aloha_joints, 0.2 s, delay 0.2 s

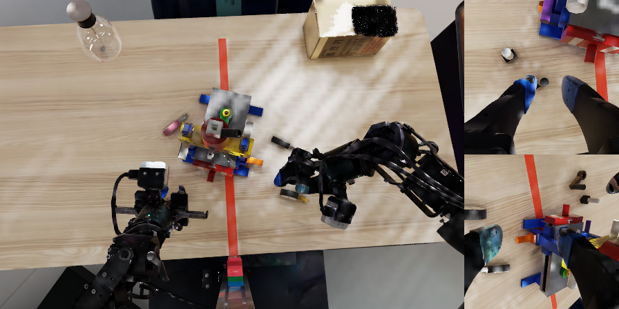R joints 43 56 -67 86 -63 15 64, 225 -113 145, -16 64 -75, 17 77 62, 50. L joints 14 -32 28 118 -27 31 49, 233 108 107, 56 -15 -81, -11 -99 10, 25. Camera 154 1 750, 22 -2 -98, -5 -100 1
[0.243, -0.566, 0.496, 2.058, -0.464, 0.535, 0.849, 0.27, 0.747, 0.985, -1.170, 1.508, -1.104, 0.262, 1.111, 0.53]

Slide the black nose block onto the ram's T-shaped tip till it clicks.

[0.078, -0.492, 0.312, 1.972, -0.569, 0.530, 1.224, 0.27, 0.747, 0.985, -1.170, 1.508, -1.104, 0.262, 1.112, 0.53]
